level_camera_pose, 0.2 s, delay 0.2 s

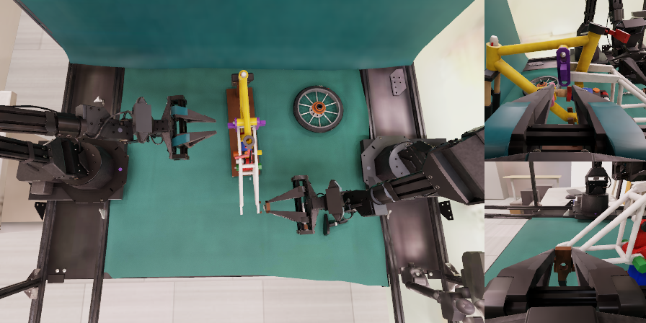R 92 664 30, -100 2 -6, -6 0 100, 19. L -64 565 214, 100 -3 6, 6 14 -99, 21. Camera 793, 2 97 22, 100 -2 0
R523666257400502494494500600019 L484641304600497506506514401021

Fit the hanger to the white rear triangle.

R522666258400501494494501600000 L484641304600498505506514401021
